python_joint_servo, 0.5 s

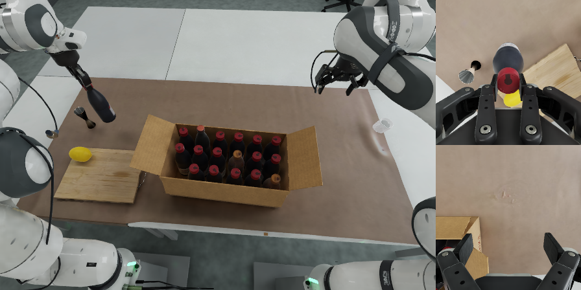R joints 3 -2 3 -95 -1 94 9, 550 -347 332, 0 -1 -100, -4 -100 1, 88. L joints -2 6 13 -91 -2 97 51, 576 546 292, -2 0 -100, -61 -79 1, 31. Camera -7 -3 871, 52 5 -85, 7 -100 -1
right.servo_j([0.045, -0.032, 0.055, -1.658, -0.012, 1.641, 0.159])
right.gripper.move(0.088)
left.servo_j([-0.039, 0.101, 0.227, -1.591, -0.036, 1.685, 0.896])
left.gripper.move(0.031)

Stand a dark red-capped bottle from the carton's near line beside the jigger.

left.servo_j([0.003, 0.202, 0.248, -1.592, -0.066, 1.793, 0.944])
left.gripper.move(0.000)
